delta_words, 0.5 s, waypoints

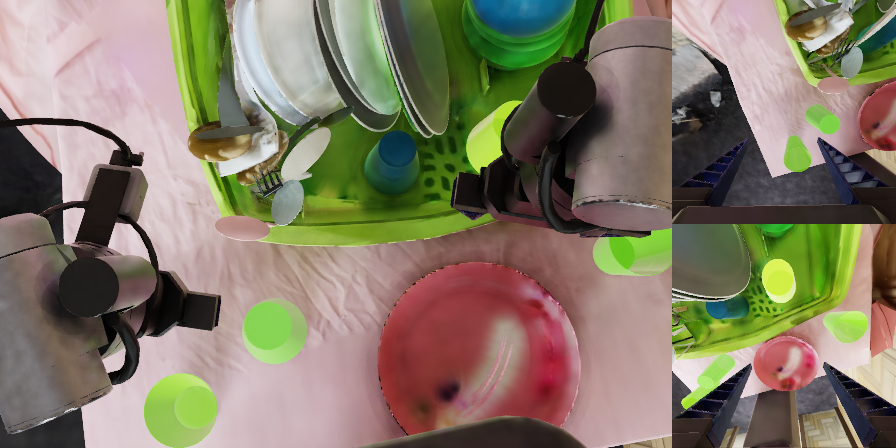R 186 768 147, 0 100 4, 99 1 -16, 103. L -183 774 79, 3 98 20, 99 0 -14, 103. Camera 974, 0 98 18, 100 0 0

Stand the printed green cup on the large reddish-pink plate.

R right 1 down 4 near 11 tipnear 2 cw 1 L left 1 tipaway 0
